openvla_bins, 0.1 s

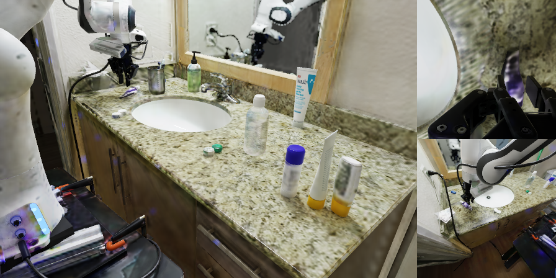R -346 -235 1185, -9 79 60, -90 -33 30, 31. Camera 377, 2 -90 -43

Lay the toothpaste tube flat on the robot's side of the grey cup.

128 127 131 126 130 126 208
